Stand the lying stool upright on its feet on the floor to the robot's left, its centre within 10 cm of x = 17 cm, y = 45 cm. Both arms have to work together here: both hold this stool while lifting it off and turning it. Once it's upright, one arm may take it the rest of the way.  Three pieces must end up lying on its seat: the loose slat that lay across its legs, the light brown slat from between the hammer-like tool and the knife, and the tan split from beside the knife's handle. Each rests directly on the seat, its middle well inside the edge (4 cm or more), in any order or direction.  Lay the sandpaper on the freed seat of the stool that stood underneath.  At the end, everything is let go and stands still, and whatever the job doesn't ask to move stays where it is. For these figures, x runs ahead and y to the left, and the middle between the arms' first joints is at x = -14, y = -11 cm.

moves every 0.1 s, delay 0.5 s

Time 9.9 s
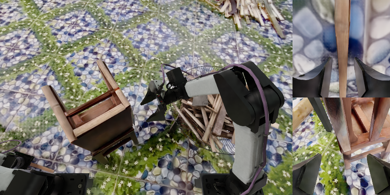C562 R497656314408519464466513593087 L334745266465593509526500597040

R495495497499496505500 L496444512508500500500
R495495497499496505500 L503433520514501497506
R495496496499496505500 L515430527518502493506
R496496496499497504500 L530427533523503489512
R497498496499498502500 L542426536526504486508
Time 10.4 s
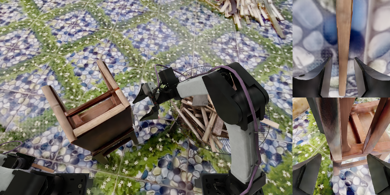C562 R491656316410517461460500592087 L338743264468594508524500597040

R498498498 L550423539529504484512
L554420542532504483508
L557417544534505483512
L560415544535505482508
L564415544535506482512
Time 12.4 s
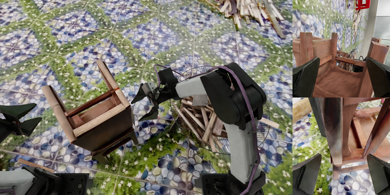C562 R490654314410512458457499590087 L397636309529528591526406521087

L513485496505506497500
L513485496505506497500
L512488496504505497500
L509492497503504498500
L506496498501502498500
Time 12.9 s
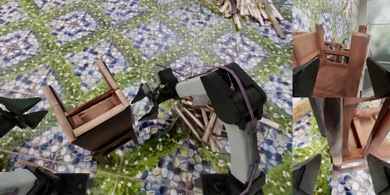C562 R490654314410512458457499590087 L403631311539522589524404513087

L503499499
hold
hold
hold
hold
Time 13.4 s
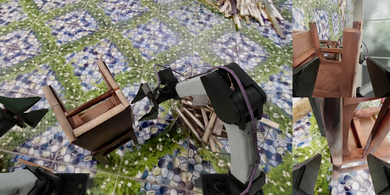C562 R490655315410513458457499590087 L406627310544517588523403507087

hold
L500502500
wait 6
R492500493499497500489 L508500506501505502492
R484500487499495500489 L517500512501510502492
R478500481499493500493 L523500516500512502494
R477500479498492500500 L518499517499511502500
R484500486498495500500 L507500516499507502500
R487499491498496500500 L502499516500505502500
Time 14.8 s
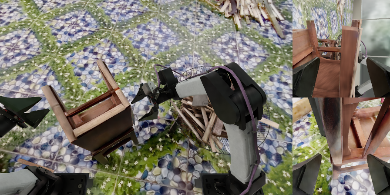C562 R490655315410513458457499590084 L407627310545517588522403507085

R490499492498497499500 L501500515499504502500
R490500492499497500500 L502500514499503502500
R491500491498497499500 L500499514500503502500
R492501491498497499500 L499500513500502502500
R493501493498497499500 L498500514500502502500
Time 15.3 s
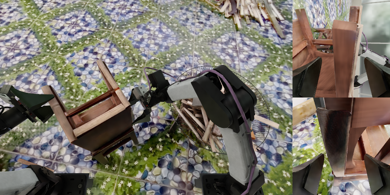C562 R482655308414512450450499586076 L418627313559517579522403504079

R493501493498498499500 L498500514500502503500
R494502492497498499500 L497499514501502503500
R497502492497498498500 L495499512501501503500
R499503494 L494500510
R500502496 L493501509
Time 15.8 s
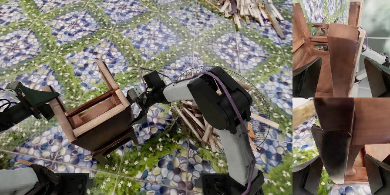C562 R478654306416512447446498584076 L422627315564518574521402506079

R502502496 L493501509
R502503496 L493501508
R502503496498500499460 L493501508501499502460
R502502497498500499460 L494500507501499502460
R502502497498500499460 L496500505501499502460
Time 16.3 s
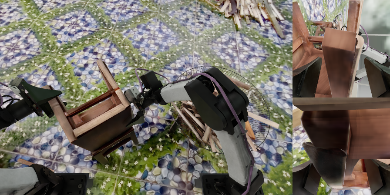C562 R476654306417512446445498584076 L423627317566518572522403505079

R502502496498500499460 L497500503501499502460
R502502496498500499460 L497500503501499502462
R502502496498500499460 L497500503501499502462
R502502496 L497500502501499501462
R502502496 L498499502
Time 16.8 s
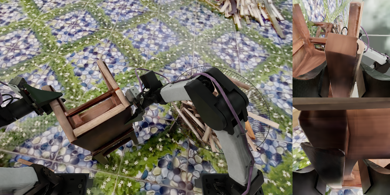C562 R476654306417512446445498584052 L422627318566519573522403505040

R503502496 L498499502
R502502496 L498499501
R502502496 L498499501
R502502496 L498499501
R502502496
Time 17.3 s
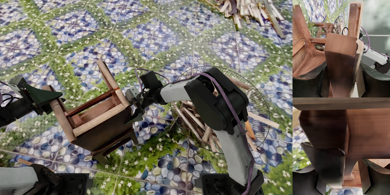C562 R476654306417512446445498584052 L422627318566519573523403504040

R502502496
R502502496
R501494497498500499490 L499492502499501500490
R500486498 L499486503
R503474497495502497490 L501478507496503498490
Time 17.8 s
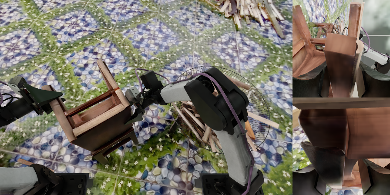C562 R476654306417512446446498584052 L422627318566519573524403504039

R506462495492503496490 L504472510493504496490
R512448493486505494490 L508468514489506492490
R515437493482505493490 L510465516487506489490
R512445496485503496490 L508469511492505489490
R513443495482503496490 L511471511489505488490
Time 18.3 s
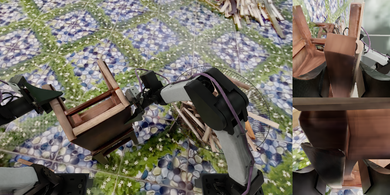C562 R475654306416513447446498584052 L422627320566521572525403506039

R517441493479503495490 L514474511486506486490
R521433492474505493490 L519476515481507484490
R522427493472505493490 L521475516479507482490
R522428493471505493490 L523478513478507482490
R522429494470505493490 L524481511477507482490
